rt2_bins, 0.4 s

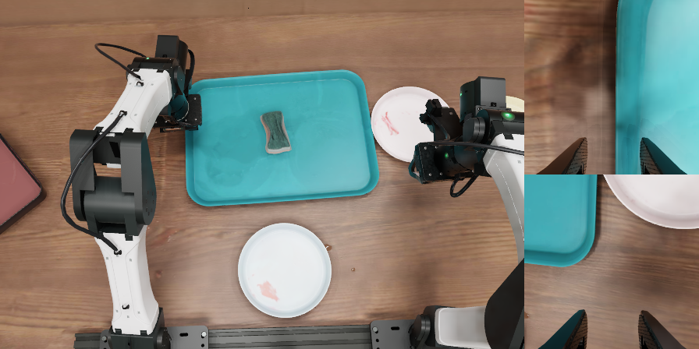R 298 -254 134, 13 20 -97, 10 -98 -19, 32. L 455 211 28, 9 1 -100, 4 -100 -1, 33. Camera 25 33 923, 33 1 -94, -3 -100 -2

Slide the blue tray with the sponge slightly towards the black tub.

0 128 128 128 128 128 128 169 128 128 124 128 129 128 167
